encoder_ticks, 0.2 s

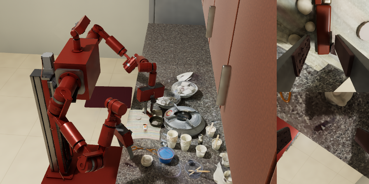R joints 155 -49 -105 -114 79 140 12, 316 -405 105, 21 5 -98, 60 -80 9, 94. L joints -146 -113 154 -63 -48 104 -18, 393 23 29, -8 -5 -100, -82 -57 10, 35. Camera 495 -1560 1254, -8 82 -56, 99 10 0
3816,1491,852,756,2949,3646,2188,94,388,760,3797,1331,1504,3232,1845,35

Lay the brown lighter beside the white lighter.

3816,1491,852,756,2949,3646,2188,94,391,760,3799,1333,1506,3228,1845,35
